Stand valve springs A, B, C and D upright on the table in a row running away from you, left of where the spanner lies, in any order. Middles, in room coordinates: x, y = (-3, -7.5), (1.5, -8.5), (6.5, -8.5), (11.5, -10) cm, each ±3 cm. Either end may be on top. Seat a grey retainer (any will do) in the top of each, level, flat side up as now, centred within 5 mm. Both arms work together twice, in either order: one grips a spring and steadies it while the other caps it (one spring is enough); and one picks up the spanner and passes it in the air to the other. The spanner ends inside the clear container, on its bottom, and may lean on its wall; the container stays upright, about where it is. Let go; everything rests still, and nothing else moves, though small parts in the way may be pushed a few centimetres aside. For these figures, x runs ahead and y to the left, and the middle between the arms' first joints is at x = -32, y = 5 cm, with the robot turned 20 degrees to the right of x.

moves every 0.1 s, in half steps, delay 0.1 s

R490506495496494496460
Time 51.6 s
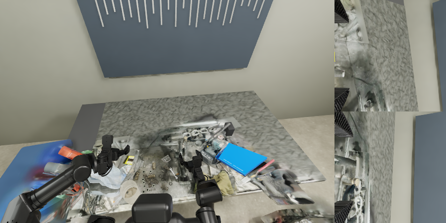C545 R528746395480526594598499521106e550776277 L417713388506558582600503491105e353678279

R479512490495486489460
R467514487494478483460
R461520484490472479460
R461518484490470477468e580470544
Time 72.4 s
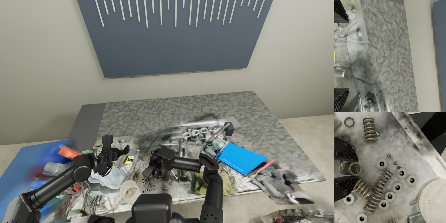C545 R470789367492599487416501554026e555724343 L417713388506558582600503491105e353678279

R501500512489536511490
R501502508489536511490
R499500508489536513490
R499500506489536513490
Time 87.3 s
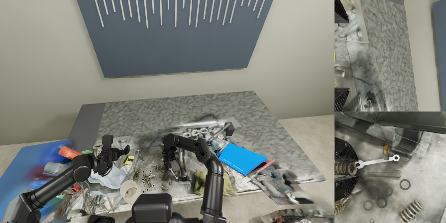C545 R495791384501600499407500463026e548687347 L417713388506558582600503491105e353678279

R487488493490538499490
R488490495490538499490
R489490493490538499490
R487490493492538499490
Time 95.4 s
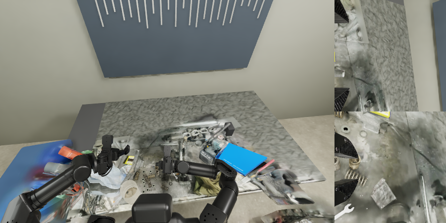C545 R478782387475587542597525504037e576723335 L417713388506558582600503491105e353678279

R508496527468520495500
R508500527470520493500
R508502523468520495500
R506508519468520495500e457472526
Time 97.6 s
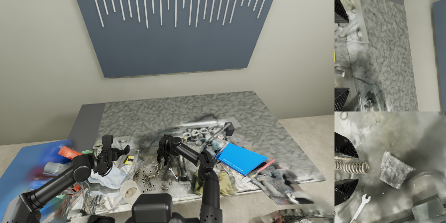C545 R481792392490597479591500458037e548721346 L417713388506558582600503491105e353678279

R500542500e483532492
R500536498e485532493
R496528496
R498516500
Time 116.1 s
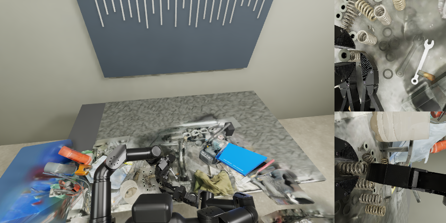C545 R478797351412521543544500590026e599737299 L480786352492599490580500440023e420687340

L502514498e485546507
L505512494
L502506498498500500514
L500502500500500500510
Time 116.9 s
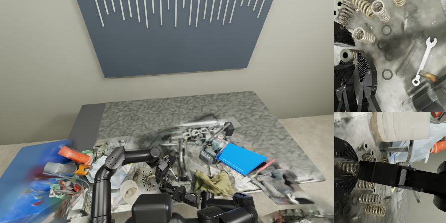C545 R478797351412521543544500590026e599737299 L481789351492599489580500440032e417695341

R500500500500500500514 L467486493500512500500
R500500500500500500512 L439500486500522500500
R500498500500498500510 L449504489500518500500e456516496
R498496500 L451508485498520500500
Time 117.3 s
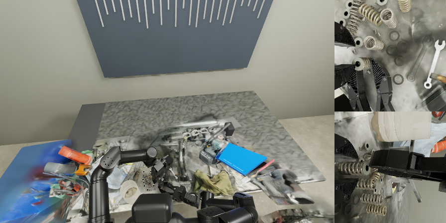C545 R478797351412521543544500590035e599737299 L473787350491599490574500433032e412694341

R500496502 L442514481498526500500
R500496502 L447514485500522500500
R508492499 L453514484500526498500
R517488494 L447514483500534498500
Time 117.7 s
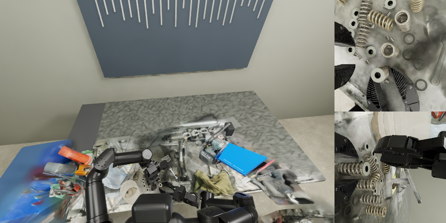C545 R478797351412521543544500590038e599736299 L462789347489599492562500421032e404697339

R525480486496500496500 L457512486498536500500
R530476481495500489500 L473508489498536500500e490514497
R532468481493500487500 L490504495500520498500e498498500
R530466481493500487500 L500500500502506498500
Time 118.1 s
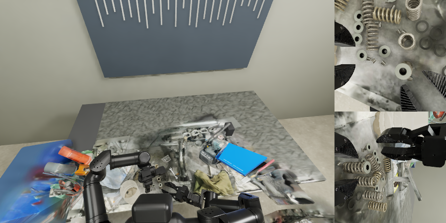C545 R484794349414527543545500590038e604729295 L454792345487599493541499409032e400701338

R526468484495498489500 L500500504
R519474488497498492500
R515478491497500494500 Le504482500
R507484493 Le506476501
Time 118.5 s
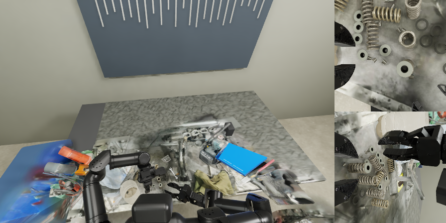C545 R490789346416535542544500590038e608720291 L453792345488599494540499408032e400700338

R506486497498498496500 L498498504
R509490495
R508486497500500496500
R507488493498500496500 Le508476501
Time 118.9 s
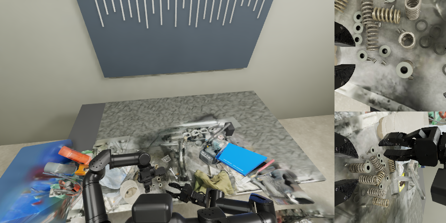C545 R492787345417538541544500590038e610716289 L453792345488599495540500408032e400697338

R507484495498500496500 Le508470501
R506488497 L500498504
R502492498
hold
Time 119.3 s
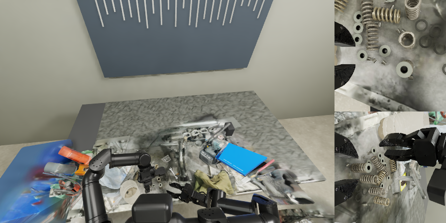C545 R493785344418541541545500589038e610713287 L453791345488599495540500408032e401695338

R498498498
R498498498
hold
hold
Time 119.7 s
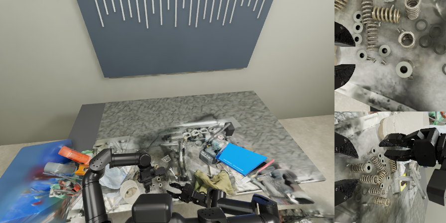C545 R493785344418541541544500590038e610713287 L454792345488599495540500408032e401694338

hold
hold
L500524500
L500550500
L501548494
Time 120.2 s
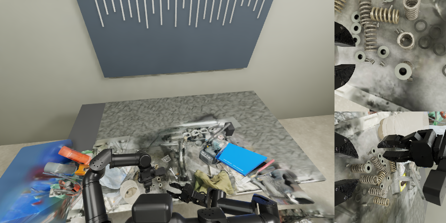C545 R493785344418541541544500590038e610713287 L454795346488599496539501408032e401695338

L501532494e510506503
L502518500e510492503
L498508502
L498504500500500500483
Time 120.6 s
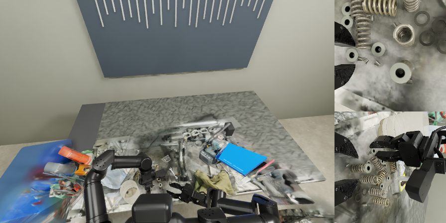C545 R493785344418541541544500590038e610713287 L454801345488599495540500408032e402698339

L500502500500500500483
L500502498498500500487
L500502498498500500491
L500484500500498500491e506476501
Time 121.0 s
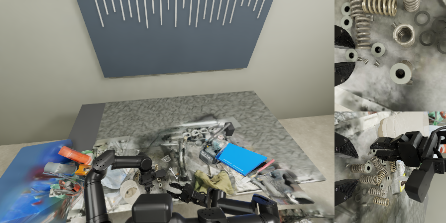C545 R493785344418541541544500590038e610713287 L454801345488599495540500408024e403698339

L502468500500498500492e506460499
L511456513502498500490
L522458520500494500490
L535456529500480500490
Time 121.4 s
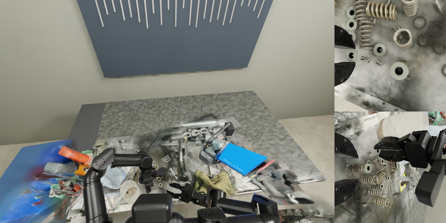C545 R493785344418541541544500590038e610713287 L455795346488599494541499409024e405692339

L545454538502466500490
L546454546504462502490
L546456546502462502490
L546456548502462502490
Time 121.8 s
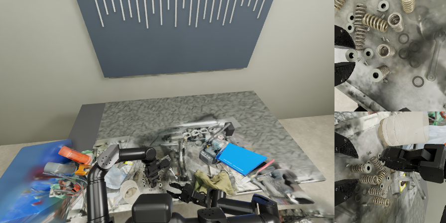C545 R493785344418541541544500590038e610713287 L465786351490599490561498421024e413684339

L546456548504460502490
L537464540504470500490e528488499
L523474530502478500490e512502501
L515488513500488498490
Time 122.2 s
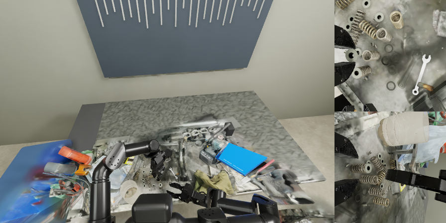C545 R493785344418541541544500590038e610713287 L474778359492599489578500438023e422679338

L505496507
hold
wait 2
L500506502
L500514502
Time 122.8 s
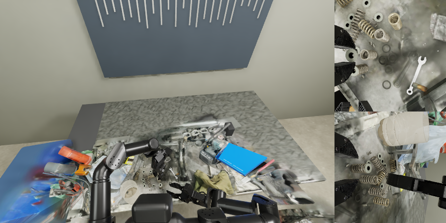C545 R493785344418541541544500590038e610713287 L475777360492599489580500441023e422679338

L500522498
L500526496
L500534496e487546511
L502540496e487556513
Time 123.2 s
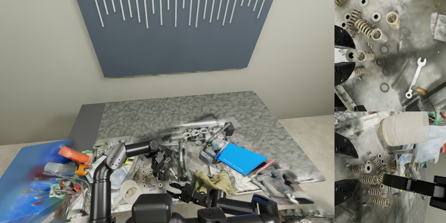C545 R493785344418541541544500590038e610713287 L474782361492599490580501440023e422682339

L505536492
L504522496
L502514500
L502510500e494526503
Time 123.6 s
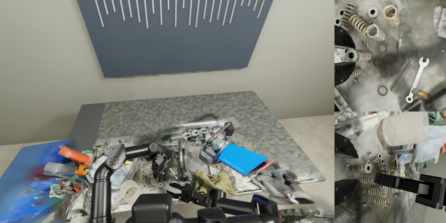C545 R493785344418541541544500590038e610713287 L475787360492599489580500440023e420689341

L502504500498500500514e492528503
L504502496498500498510
L504500498498500498507
hold
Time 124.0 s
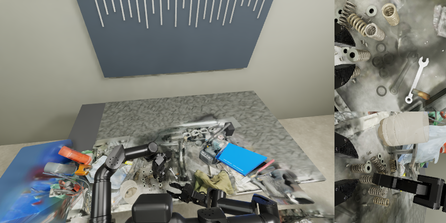C545 R493785344418541541544500590038e610713287 L475788360492599489580500440032e419692341

L500492500
L500484498500504500500
L491482491502516498500
L482486482505528494500e466508497
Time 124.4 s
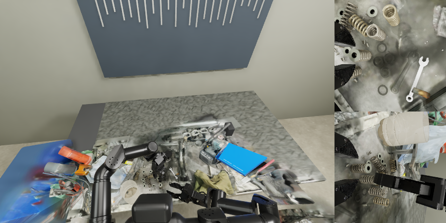C545 R493785344418541541544500590038e610713287 L474787360492599489579499438032e418692341

L476496476505536492500e456520498
L480506472503536492500
L492504477498522496500
L494508483500520496500
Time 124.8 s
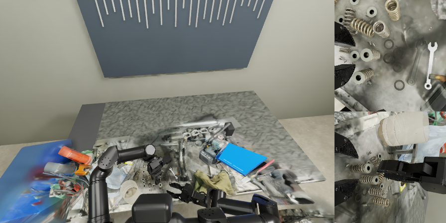C545 R493785344418541541544500590038e610713287 L470786356494600494563499422032e411695340

L491512489502524496500
L493512485501524494500
L499506492500514496500
L501508494500514496500
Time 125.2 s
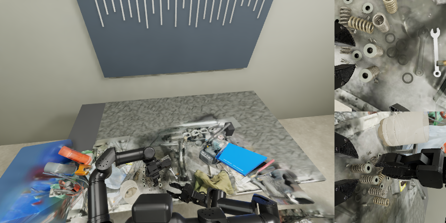C545 R493785344418541541544500590038e610713287 L468788354496600497550499413032e408699340

L498512498502522496500e496508500
L501514494500524496500e494506499
L500508498503530494500
L502508496503536492500
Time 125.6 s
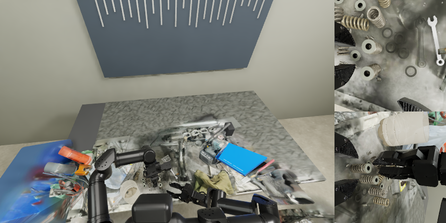C545 R493785344418541541544500590038e610713287 L467791354498600499536500407032e407701340

L505504492501522494500e490518497
L507500493500506498500e498492500
L498498504
hold
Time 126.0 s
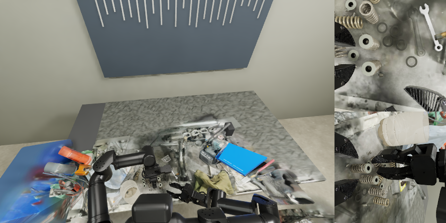C545 R493785344418541541544500590038e610713287 L468792353500600500523500403032e406705340

hold
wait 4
L500524500
L500548500
L501546494
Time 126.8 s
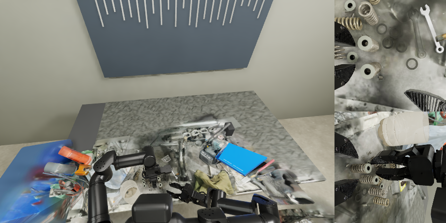C545 R493785344418541541544500590038e610713287 L468794354500600501523501403032e406706340

L503532494e500484502
L502518496e502464502
L492510501
L496506500500500500482
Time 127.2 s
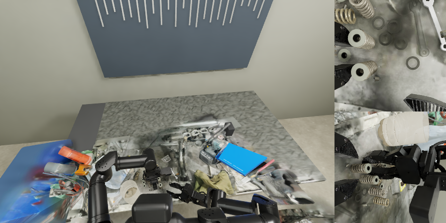C545 R493785344418541541544500590038e610713287 L468800354500600500524500403032e406706340

L500504498498500500482e504472502
L500502498498500500487e504472502
L496502502502502502492
L498488502500500500492
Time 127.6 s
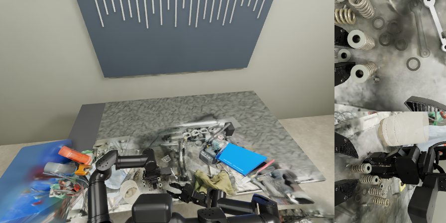C545 R493785344418541541544500590038e610713287 L468801354500600500524500403023e407702340

L498474504500500500492
L495440516500488500490
L494412526500478500490e501406492
L507430557504474498490e521412494
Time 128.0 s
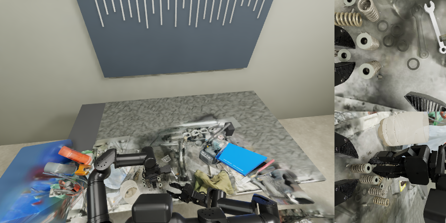C545 R493785344418541541544500590038e610713287 L468793354501600498529498404023e407697340

L515458572506474501490
L516478562502476502490
L517490556500476502490
L516500546500478500490
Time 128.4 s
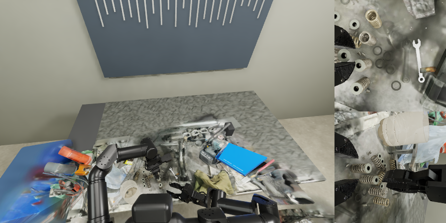C545 R493785344418541541544500590038e610713287 L471784366501600500545499411023e413687340

L513506537500482500490
L509506531500484500490
L508504523500488500490e524494500
L504502518502492500490e518492500
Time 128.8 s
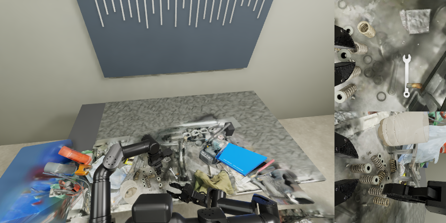C545 R493785344418541541544500590038e610713287 L474785373501600499556499417023e419687340

L498486520502480500490
L494474524502466500490
L492482523502478502490
L493494513502494502490
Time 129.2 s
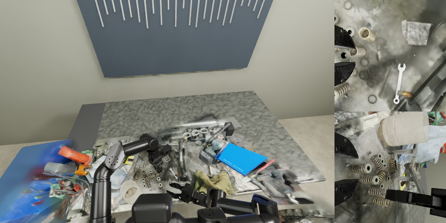C545 R493785344418541541544500590038e610713287 L474782376501600499568499427023e421685340

hold
hold
hold
hold
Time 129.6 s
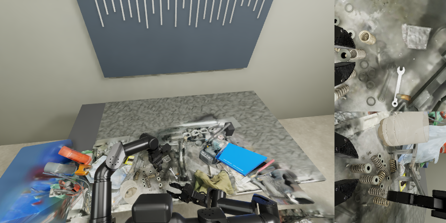C545 R493785344418541541544500590038e610713287 L474782376501600500569499427023e422685340

hold
hold
hold
L500516500
L500534502
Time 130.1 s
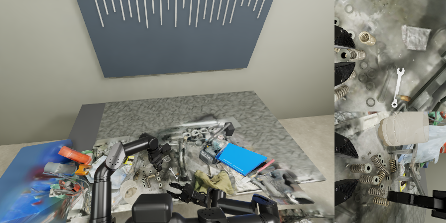C545 R493785344418541541544500590038e610713287 L474782377501600500569500428023e422685340

L498534500
L500524498
L502514500
L500512500e494522503
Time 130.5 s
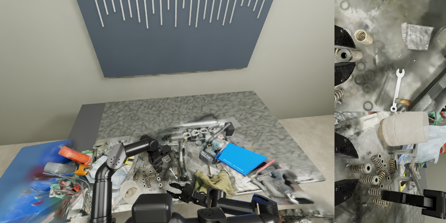C545 R493785344418541541544500590038e610713287 L474787377501600500569499428023e422688341

L500506502500500500514e492522503
L502502500500500498506
hold
hold
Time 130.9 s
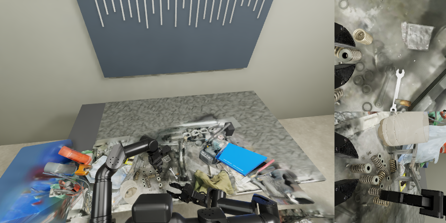C545 R493785344418541541544500590038e610713287 L474788377501600500569499428030e421690341

L500492500500498500500
L500482500
L473482512498484498500
L450488519495472493500
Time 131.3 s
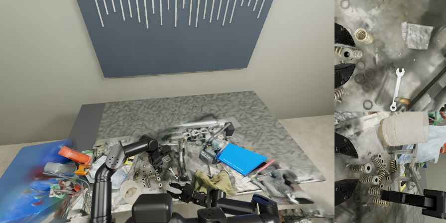C545 R493785344418541541544500590038e610713287 L473786376502600499571498429029e420690341

L456496520498480496500
L467504513498484498500
L471508507496482496500
L462510515496482496500
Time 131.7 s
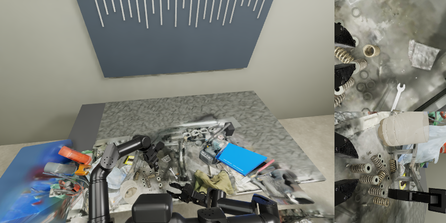C545 R493785344418541541544500590038e610713287 L466786379505600497580494441029e413690340

L471510509498486496500e472520497
L479508506498488498500e478518498
L492510501496490498500
L496512502498492498500
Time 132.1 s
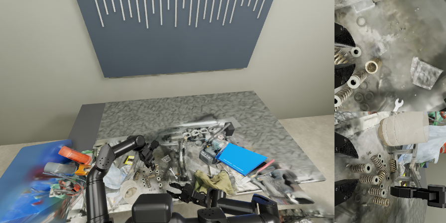C545 R493785344418541541544500590038e610713287 L460788381508600496586491449029e408692340

L494516501498492498500
L494516499498492498500
L496516500498492498500
L496512500
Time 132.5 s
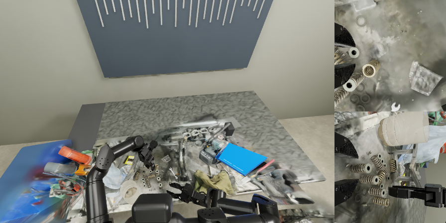C545 R493785344418541541544500590038e610713287 L460790382510599496588489454029e407694340

L496506498
hold
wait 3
L498526500
L498552500
